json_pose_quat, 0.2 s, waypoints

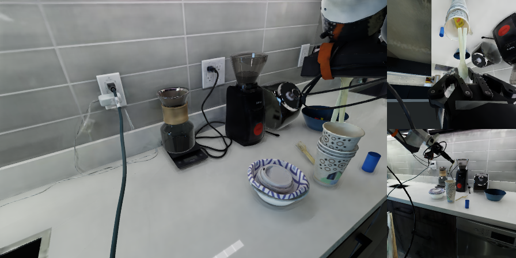R 557 54 317, 57 -52 -64, 62 78 -9, 34. Camera 85 400 429, 88 6 -47, 4 -100 -6
{"arm": {"position": [0.557, 0.054, 0.317], "rotation": [0.387, 0.281, 0.860, -0.178], "gripper": 0.034}}

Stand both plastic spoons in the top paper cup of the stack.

{"arm": {"position": [0.543, 0.044, 0.328], "rotation": [0.489, 0.309, 0.783, -0.229], "gripper": 0.000}}
